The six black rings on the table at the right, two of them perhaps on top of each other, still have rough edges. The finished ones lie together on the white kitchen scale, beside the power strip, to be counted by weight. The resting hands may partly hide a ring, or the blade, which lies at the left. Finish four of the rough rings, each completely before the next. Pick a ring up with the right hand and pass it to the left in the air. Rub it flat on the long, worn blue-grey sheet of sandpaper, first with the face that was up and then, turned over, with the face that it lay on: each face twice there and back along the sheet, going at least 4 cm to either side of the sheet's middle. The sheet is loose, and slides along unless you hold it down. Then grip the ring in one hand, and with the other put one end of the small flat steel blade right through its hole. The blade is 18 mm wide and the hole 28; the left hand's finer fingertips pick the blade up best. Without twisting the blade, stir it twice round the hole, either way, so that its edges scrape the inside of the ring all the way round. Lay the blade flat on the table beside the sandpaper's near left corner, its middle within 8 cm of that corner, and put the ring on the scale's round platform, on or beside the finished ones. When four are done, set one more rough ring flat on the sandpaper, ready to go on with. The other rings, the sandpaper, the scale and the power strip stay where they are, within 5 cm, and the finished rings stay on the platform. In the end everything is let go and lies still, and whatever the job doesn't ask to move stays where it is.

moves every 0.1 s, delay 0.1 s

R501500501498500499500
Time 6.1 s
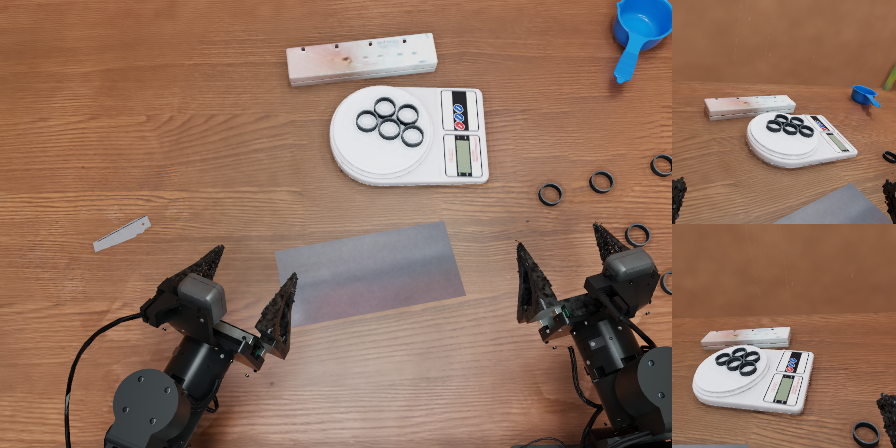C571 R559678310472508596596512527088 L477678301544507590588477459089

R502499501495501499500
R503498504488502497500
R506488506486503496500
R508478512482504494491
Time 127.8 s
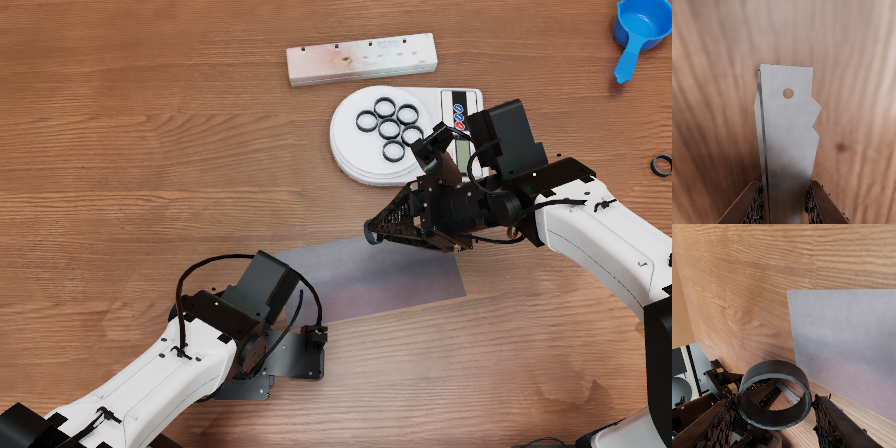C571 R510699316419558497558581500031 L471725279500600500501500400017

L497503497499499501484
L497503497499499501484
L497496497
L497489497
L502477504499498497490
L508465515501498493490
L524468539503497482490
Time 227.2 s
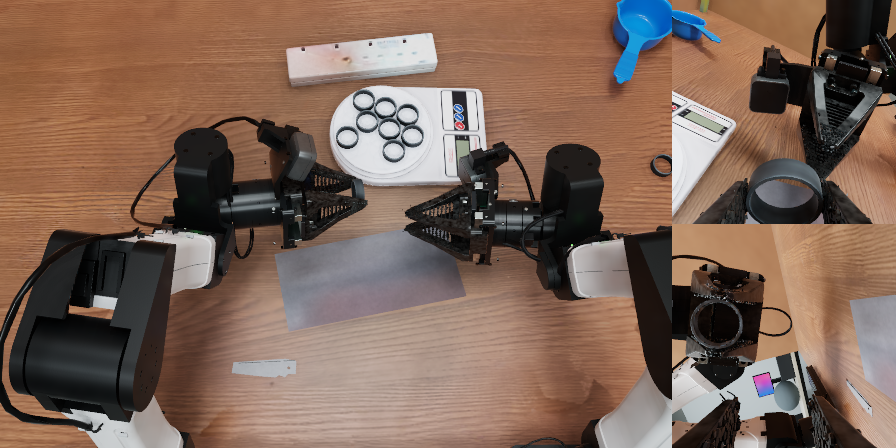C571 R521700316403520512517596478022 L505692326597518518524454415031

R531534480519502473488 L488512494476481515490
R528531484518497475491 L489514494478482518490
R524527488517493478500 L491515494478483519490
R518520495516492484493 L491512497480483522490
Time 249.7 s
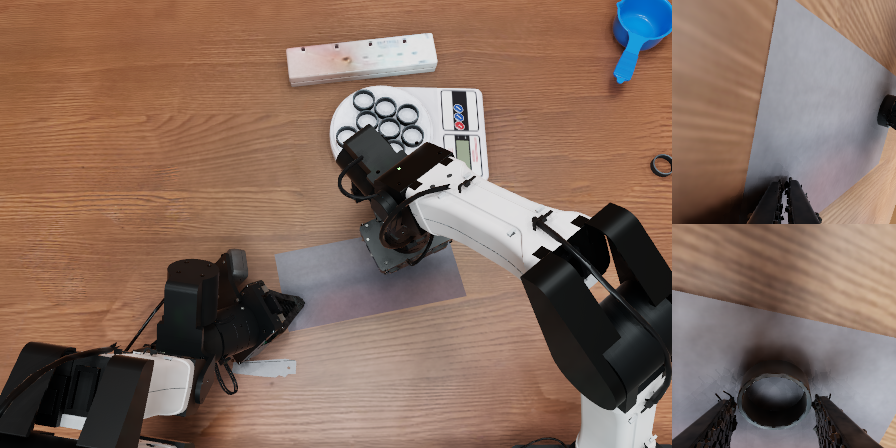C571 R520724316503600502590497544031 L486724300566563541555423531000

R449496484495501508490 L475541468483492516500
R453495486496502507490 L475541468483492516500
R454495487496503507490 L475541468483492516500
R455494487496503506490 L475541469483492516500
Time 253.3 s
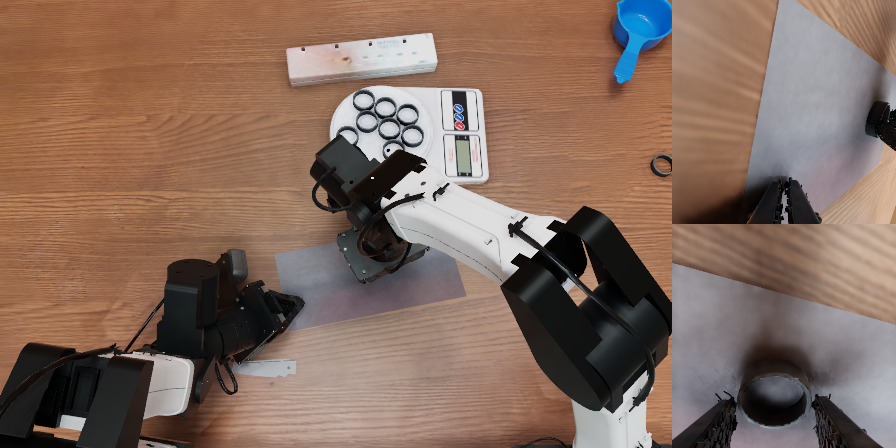C571 R513724313500600499588500547030 L486724300566563541555423531000

R457494493499504505490 L475540469484492516500
R456494492499504505490 L475541469484492516500
R456494491498504506490 L475541468483492516500
R457494490498504506490 L475540469484492516500
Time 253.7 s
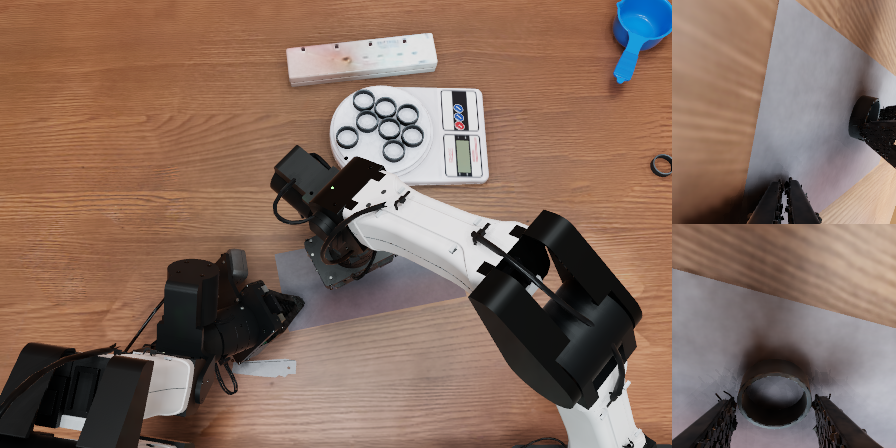C571 R503724311500600500589500546030 L486724300566563541555423531000

R457494490498503505490 L475541469484492516500
R460495490498503505490 L475541468483492516500
R462496491498503505490 L475541469484492516500
R487496496498503501490 L475540469484492516500
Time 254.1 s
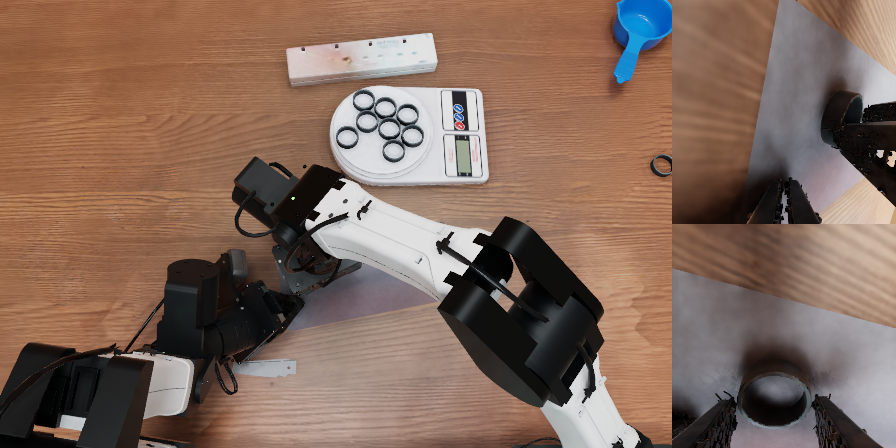C571 R493724309500600501589500546030 L486724300566563541555423531000

R509498502499503497490 L475541469484492516500
R526500506500503493490 L475540469484492516500
R525501505500502493490 L475540469484492516500
R539500508500502493490 L475540469484492516500
R552500511500502493490 L475541468483492516500
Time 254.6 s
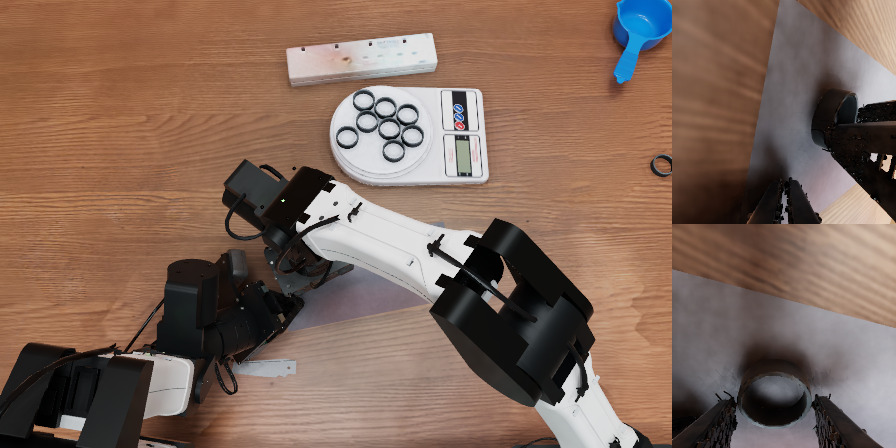C571 R492724309500600501589499546030 L486724300566563541555423531000

R561500515501502494490 L475541468483492516500
R547499513501502494490 L475541468483492516500
R547498512501501494490 L475541469484492516500
R548498513502500495490 L475541468484492516500
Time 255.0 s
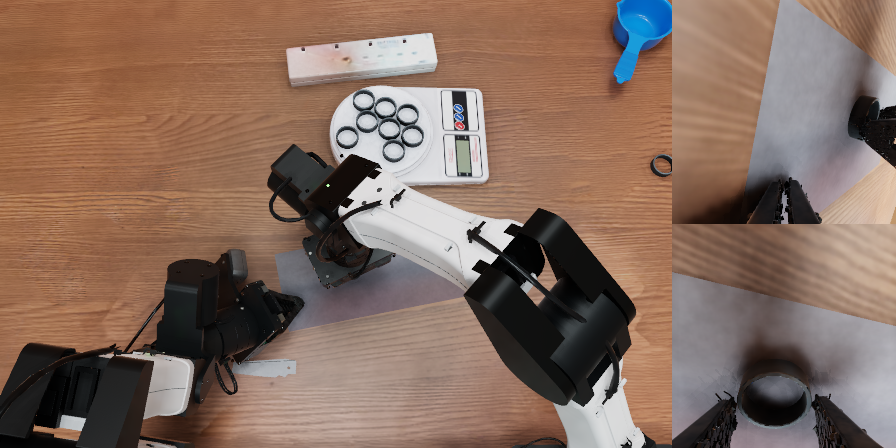C571 R505724312501600499589499545030 L486724300565563541555423531000

R555498514502501494490 L475541468484492516500
R546497513502501494490 L475540469484492516500
R539497511502500495490 L475540469484492516500
R536496510503500495490 L475541469484492516500
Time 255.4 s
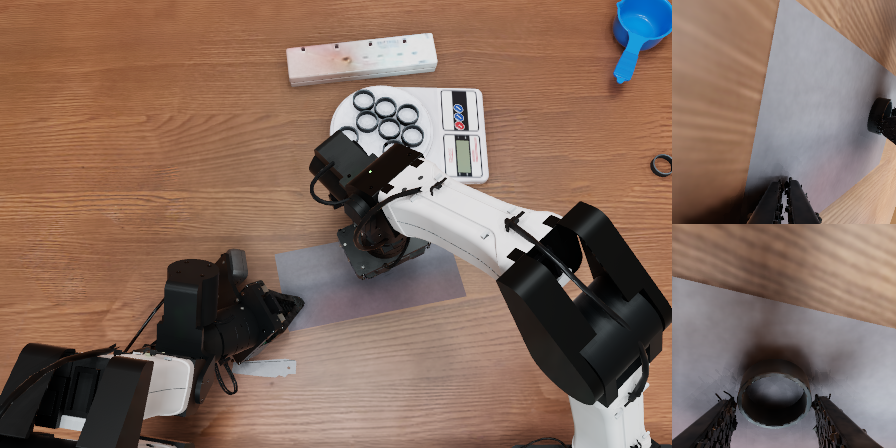C571 R515724314502600498589499545030 L486724300565563541555423531000

R536496510503501495490 L475541468483492516500
R533495510503501495490 L475541469484492516500
R529495508503501496490 L475541469484492516500
R526495508503501496490 L475541469484492516500
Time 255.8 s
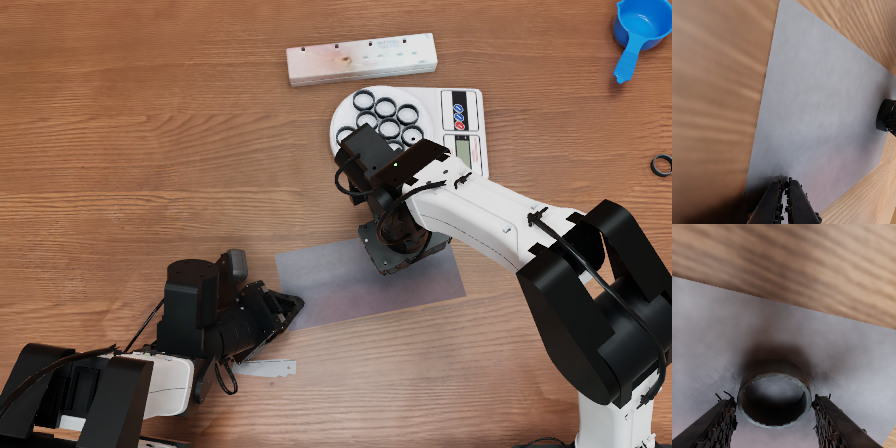C571 R522724315503600498589498545030 L486724300565563541555423531000

R524495507502502496490 L475539469484492516500
R522495507502502496490 L475539469484492516500
R523495507503502496490 L475540469484492516500
R523494507503502496490 L475541469483492516500
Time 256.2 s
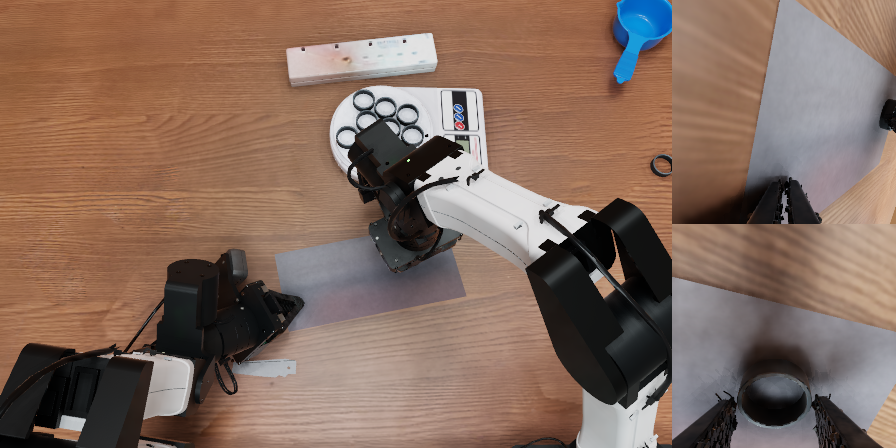C571 R525724316503600498589498546030 L486724300565563541555423531000

R521494506503502496490 L475541468483492516500
R517494506503502497490 L475541468483492516500
R515494505503502497490 L475541469484492516500
R514494505503502497490 L475541468483492516500
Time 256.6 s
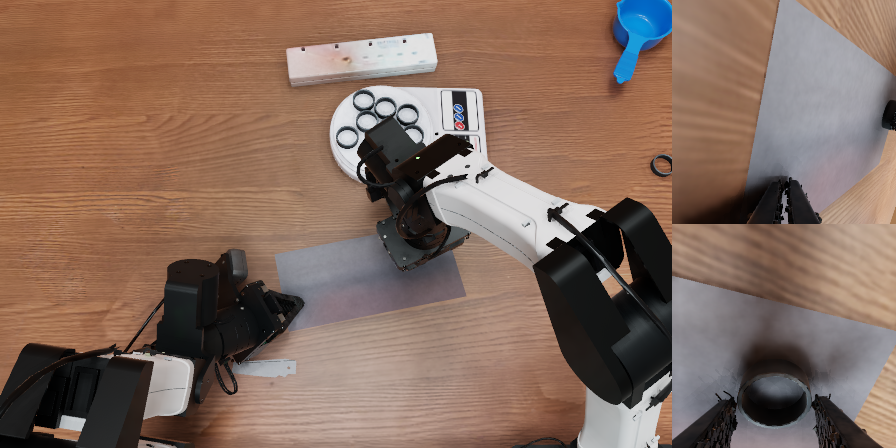C571 R527724316503600498589498546030 L486724300565563541555423531000

R500500500500500500490 L475541468483492516500
L475541469484492516500
L475541468483492516500
L475541469484492516500
L475541469484492516500
L475541469484492516500
L475540469484492516500
L475540469484492516500
L475540469484492516500
L475540469484492516500
L475540469484492516500
L475541469484492516500
R501498500 L475541468484492516500
R501496500 L475541469484492516500
R501490500 L479535472486493514500
R500483501501501501490 L483531474487495512500
R499476502502502502490 L493519481491499506500
R496469506503502504490 L502506488496502500500
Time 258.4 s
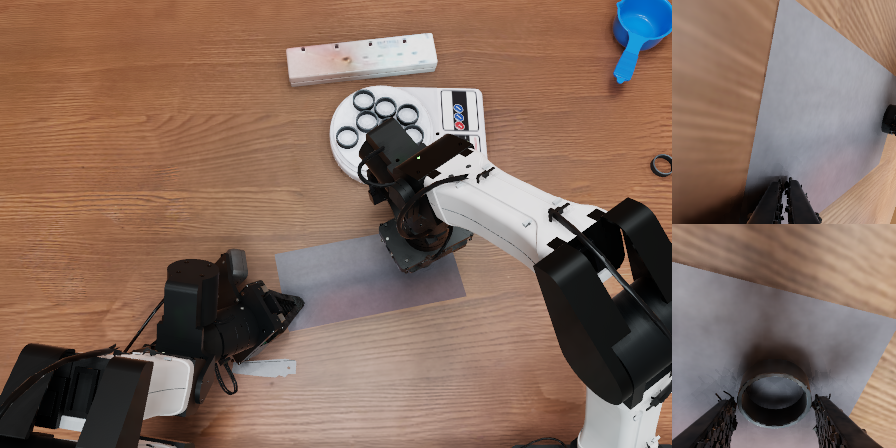C571 R529724314506600495589497546030 L486724300565564541555423531000

R491464510505504508490 L506493491497504498500
R486461514506505512490 L509480493498505496500
R483462513506507516490 L507470495502508500514
R481465511504508518490 L506463500507511503507
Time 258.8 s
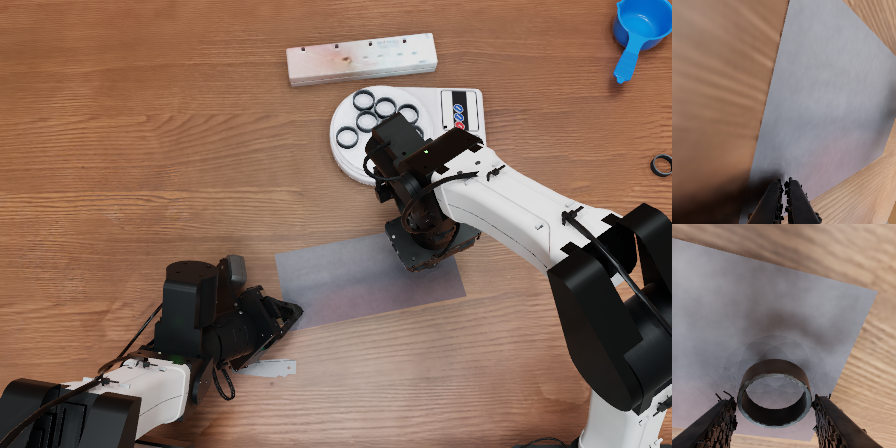C571 R530720314505600495590498544030 L486722296565566537556425536002

R479468508503510520490 L502468499513518511505
R478470505501511521490 L499477497516524517500
R477471504501511523490 L496487495518529522505
R479473501499511523490 L494492495519531525500
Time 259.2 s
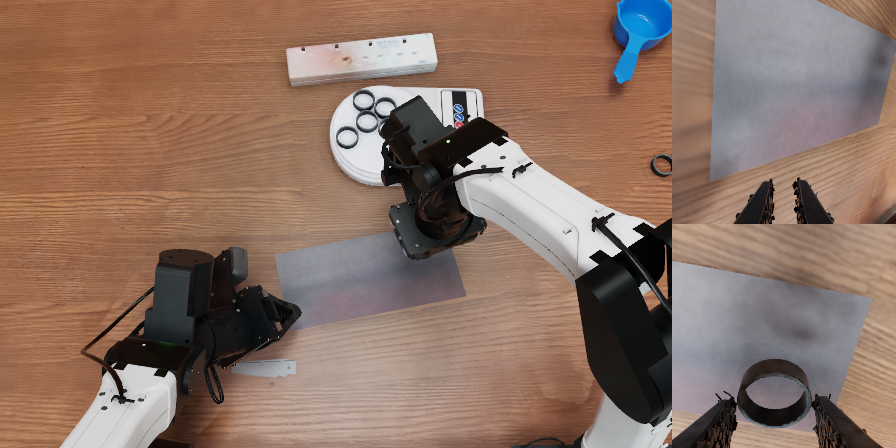C571 R526715317489599496593512535030 L484713293562573529571432519009

R480475498498511523490 L493495495519533525507
R479475498498511524490 L492497495518534525506
R478474498498510524490 L492498495517536524507
R478472498497509525490 L492498495516537524505
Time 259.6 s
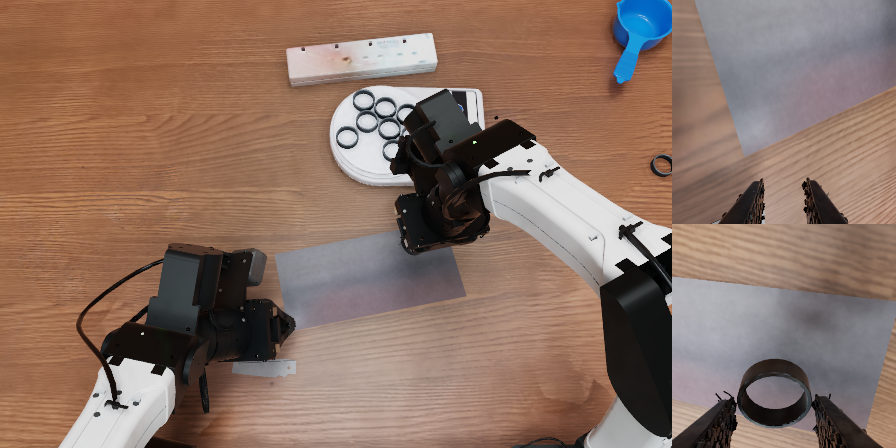C571 R524713317474596496593527525030 L482713290552582522585449490017

R478472498497509525490 L491498496514538523507
R478471497497508525490 L491498496513538522505
R478470497496507525490 L491499495511539521507
R478469497496507525490 L491501493509539521505
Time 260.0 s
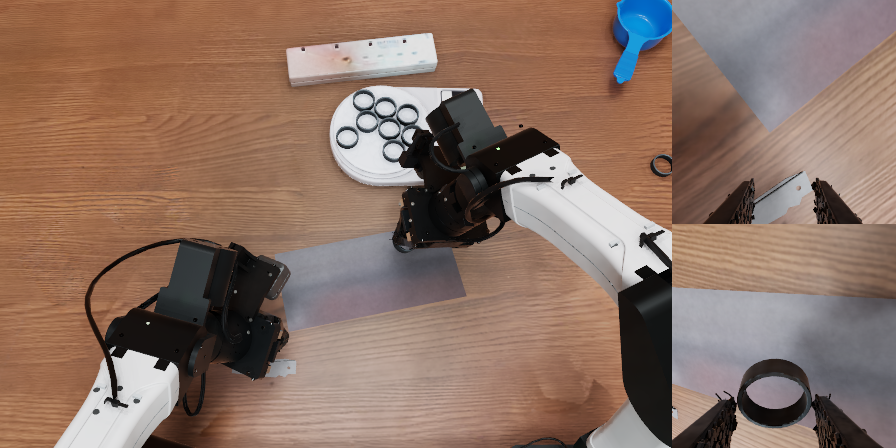C571 R520710317454589497587546514030 L478712286538591515583474450027

R478469497496506526490 L491501493507540520506
R479468496496506526490 L491501494506540520505
R480468496496504525490 L491500494504541519507
R481468495496503524490 L491500494503541518505
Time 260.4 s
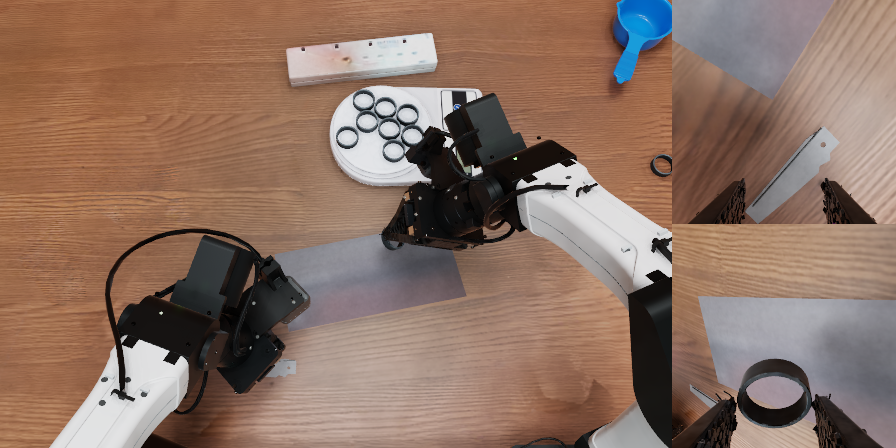C571 R516708317437578498577563506030 L475712283523597508561492421036

R482468496496502522490 L491501494502541517505
R484469495497502520490 L491501494501541517500
R486470496498501517490 L492502494500538515505
R488471496498500515490 L493502495499535514500
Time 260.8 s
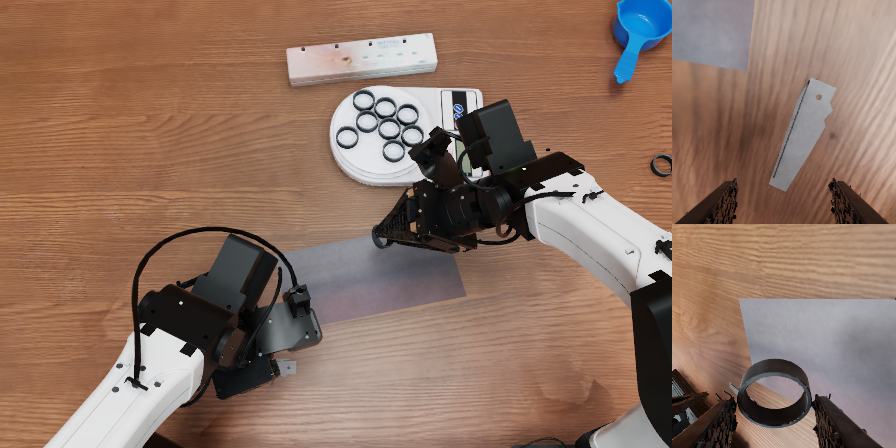C571 R513706317427569498569573502030 L473712280510599503531500405041

R490473498499500513490 L495506497499526510500
R491474499500500512490 L497510499499518507500
R493476498500499510490 L499509500499511504500
R493477498501499508490 L499508498498506503500
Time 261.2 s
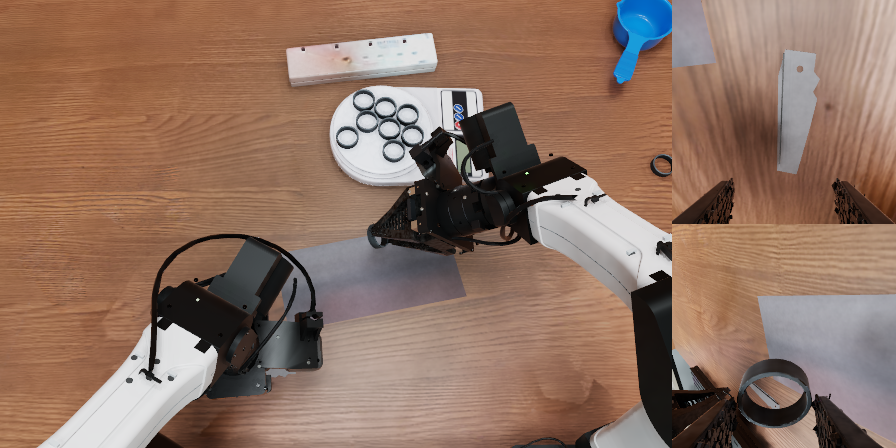C571 R511704316423563497563577498030 L471713280501600502506502400043

R494478499502499507490 L499507495497504502500
R495479499502499507490 L500506495497503502500
R494479499502499507490 L500506495497503502500
R494478499503499507490 L500506495497502502500
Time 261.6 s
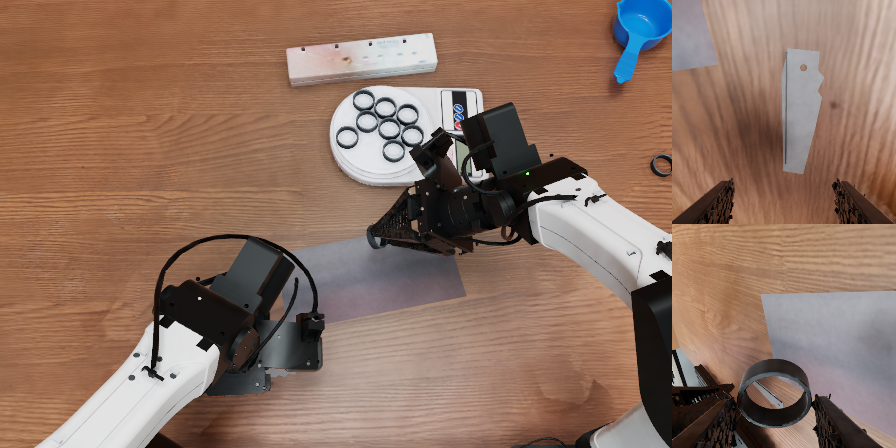C571 R511703316422562497562578498030 L471714280500600502504502400043

R495481500502499505490 L500505496497502501500
R497488499501499503490 L500504496
R499495500 L500503497
R500498500 L500502497
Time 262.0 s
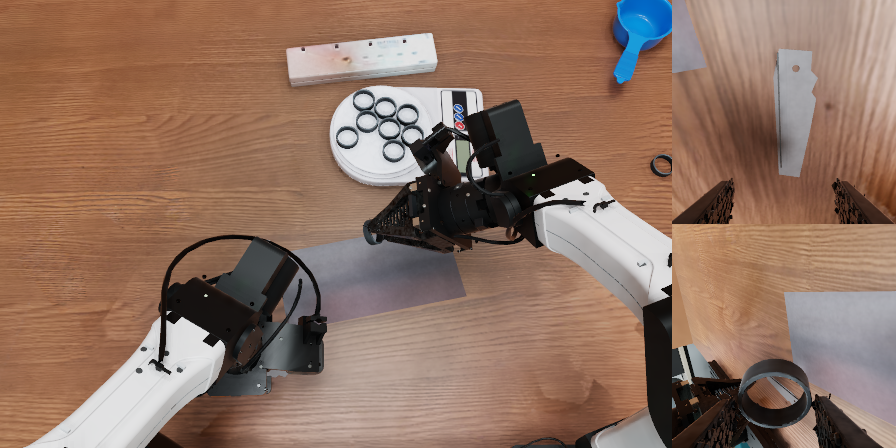C571 R509699316419558497558581500030 L471714280499600501503501400043

R500498501 L500501498
R500499502 L500501498
R500498502
R500498502
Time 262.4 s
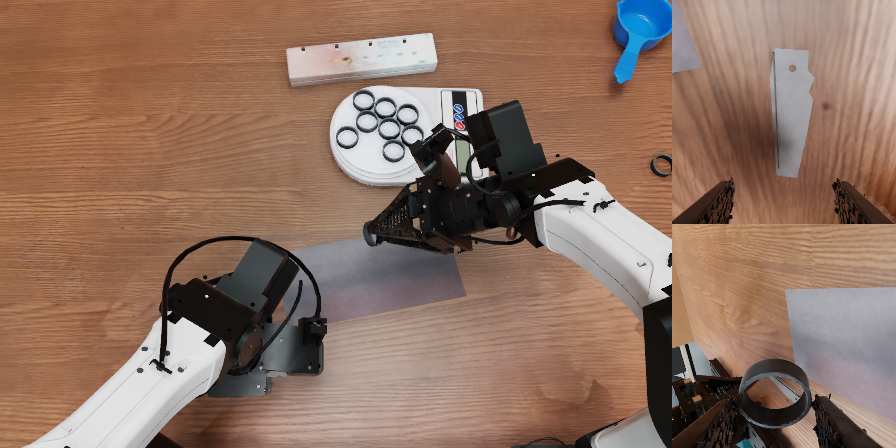C571 R510699315419558497558581499030 L471715279499600500502500400043

R500498503
R500498503
R499498503
R499498502
R499499502
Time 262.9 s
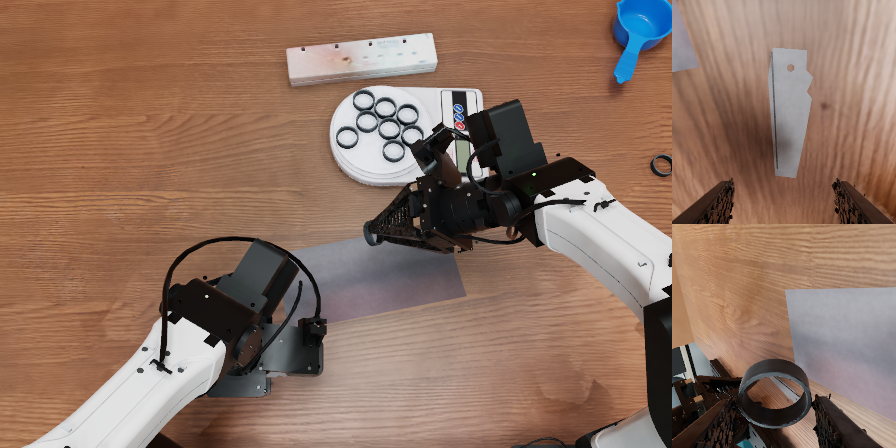C571 R510699316419558497558581499030 L471715279499600500502500400043

hold
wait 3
L500507500
L499514500
L499521500
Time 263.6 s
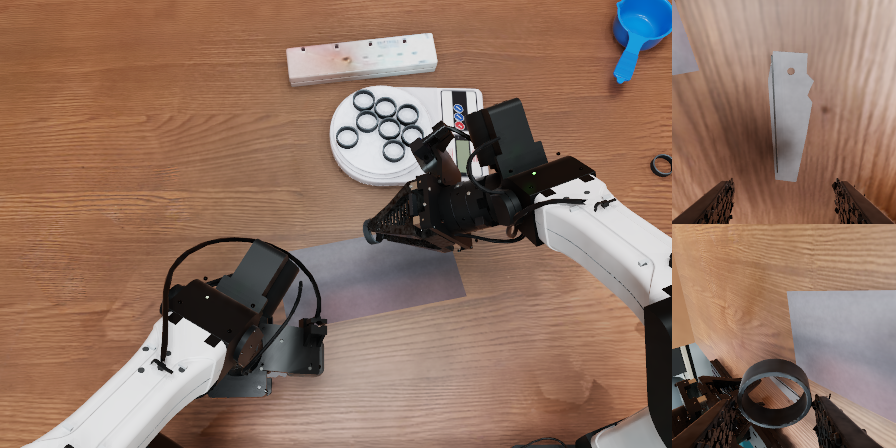C571 R509698316419558497558581500030 L471716279500600500502500400043

L498523499500501501500
L498520499
L498517498
L499509500
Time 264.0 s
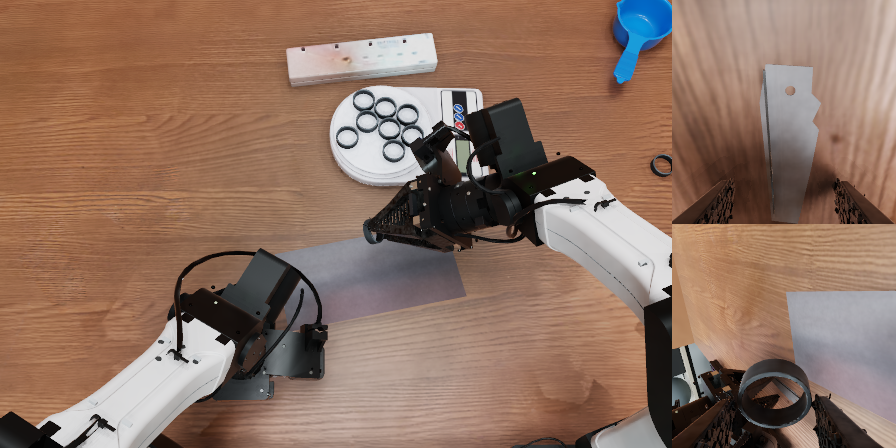C571 R510698316419558497559581500031 L471724279500600500502500400043

L499504500
L499502500
L499502500
L499502500
L499502500
L499502500
L499502500
L499502500500500500460
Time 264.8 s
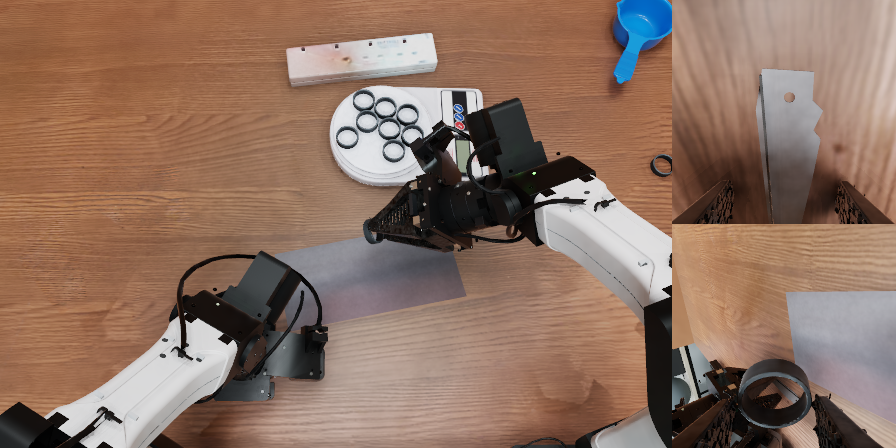C571 R510698316419559497559581500031 L471725279500600500502500400043

L499502500500500501460
L498502500500500501481
L498502499499500501484
L498502499499500501484
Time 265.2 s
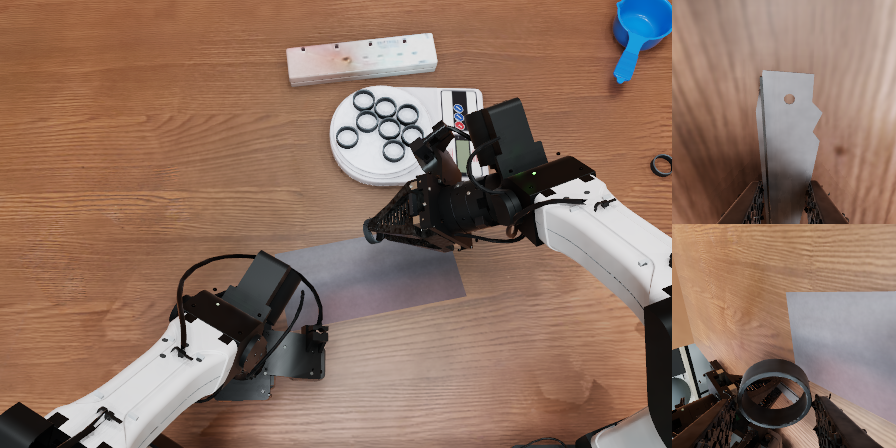C571 R510698316419559497559581500031 L471725279500600500501500400017

L498502499499500501484
L498494499
L498486499
L503475508500499497490
L512466522502499491490
L527468545504497480490
L534477555502497472490
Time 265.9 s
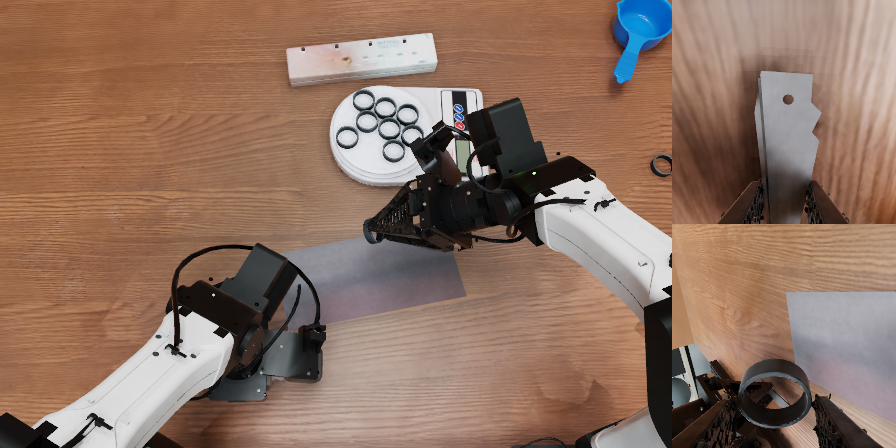C571 R510698316419559497559581500031 L472719281504600496502496400017

L539484559500498466490
L543486561501500461490
L546483562504501459490
L547481561506502458490
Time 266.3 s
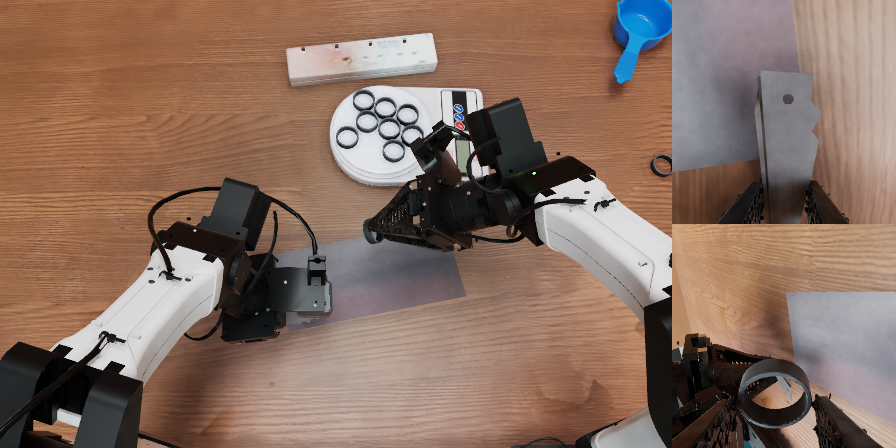C571 R510698316419559497559581500031 L483718299537593496505494400017

L542480552506502463490
L536479545506501468490
L528476531505501477490
L523475523504500484490
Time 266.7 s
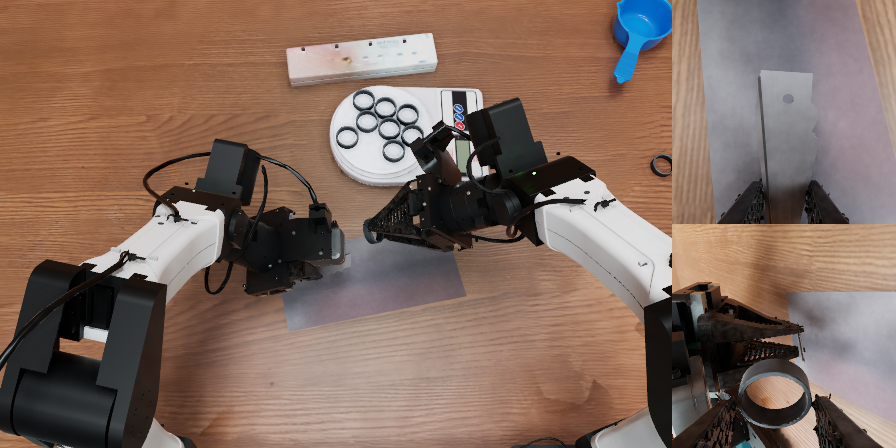C571 R510698316419558497559581500031 L494716312563577499502497400017

L518475517503499490490
L516477515502499493490
L512481512502499495490
L509483511502499496490
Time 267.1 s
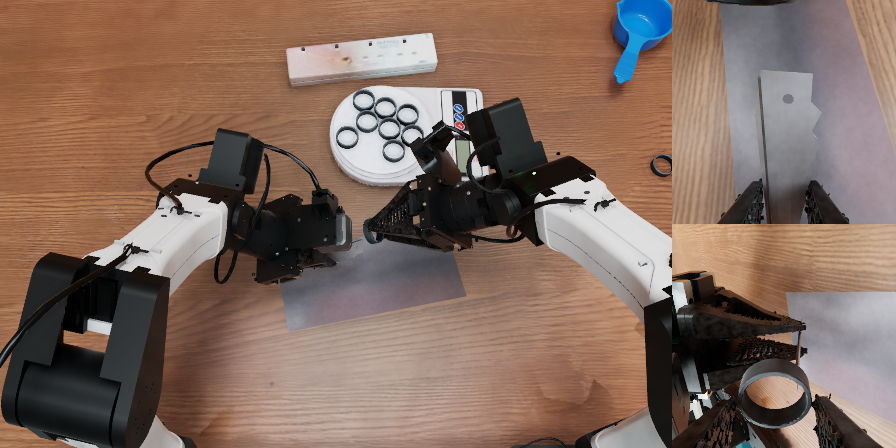C571 R510698316419558497559581500031 L497713314568574500502498400017

L506486510502499497490
L506486510502499497490
L505486510502499497490
L505486511503499497490
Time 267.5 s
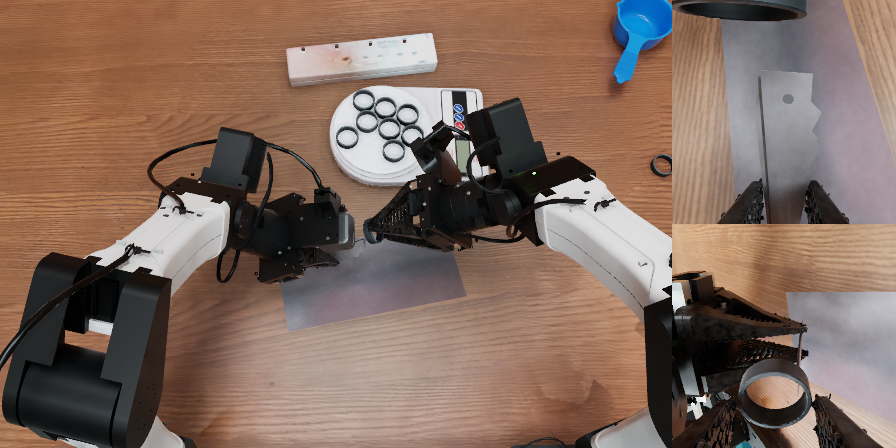C571 R510698316419558497559581500031 L498712314568573500502498400017

L504488508502499497490
L502492504
L501494503
L501496502
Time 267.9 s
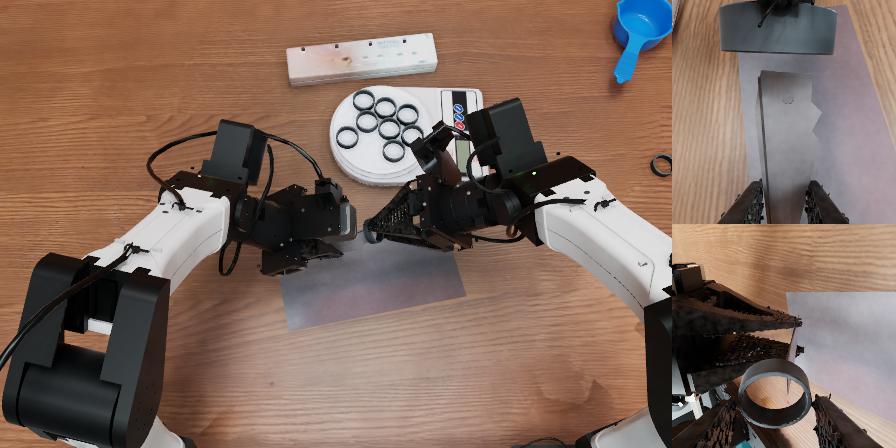C571 R510698316419558497559581500031 L499710316570571501503499400017

L500497502
L500498500
L500498500
hold
hold
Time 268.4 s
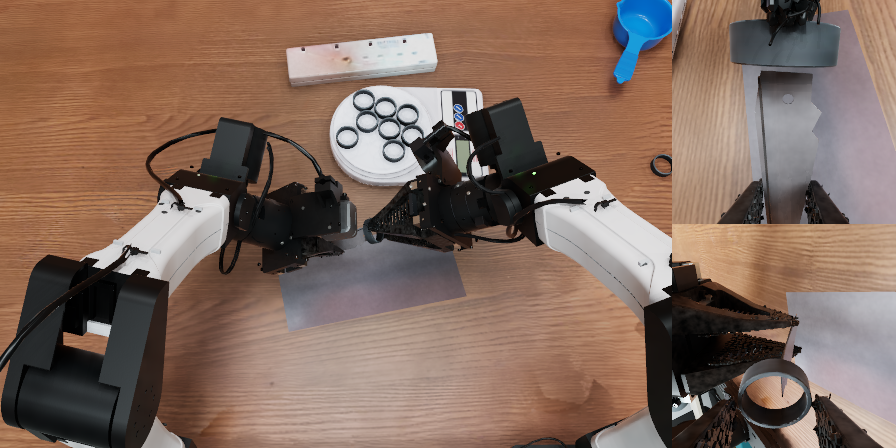C571 R510698316419558497559581500031 L499709317570571502503499400017

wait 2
L501499500
L502497500
L504495501
L505492502
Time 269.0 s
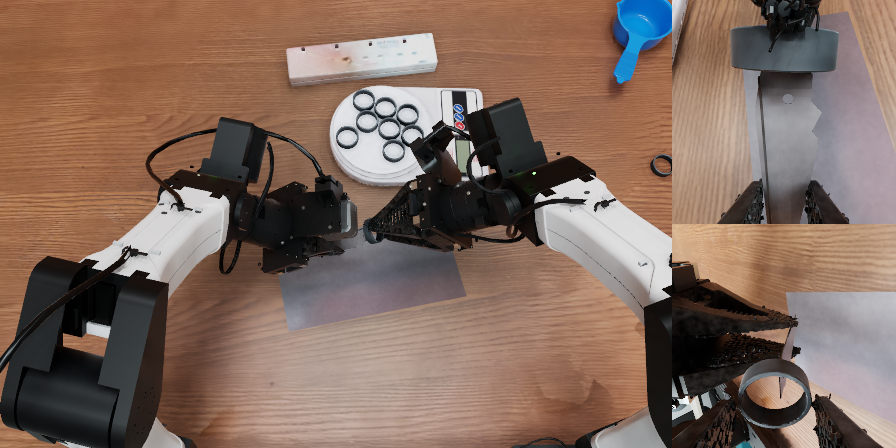C571 R510698316419558497559581500031 L500709317570571502503499400017

L507491503
L509490503
L511490503
L511490502
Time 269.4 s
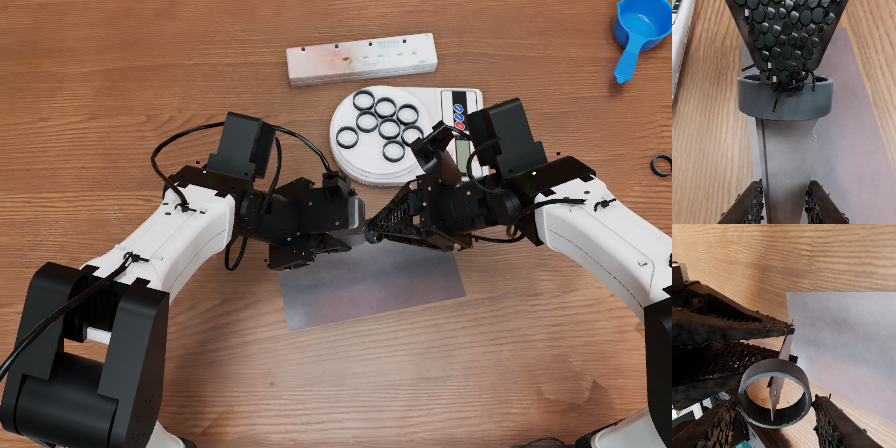C571 R510698316419558497559581500031 L502706317571571502503500400017

L507494502
L502497502
L499500503
L499501503
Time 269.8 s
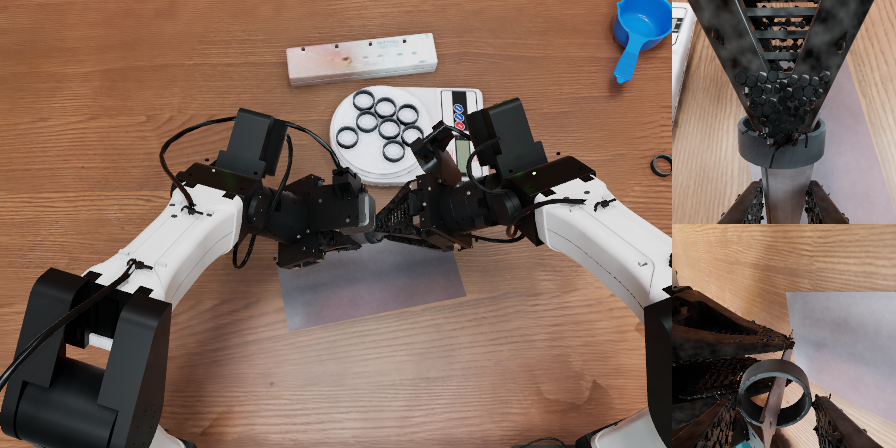C571 R510698316419558497559581500031 L505704317571570501503499400017

L499500503
L499501503
L499501502
hold
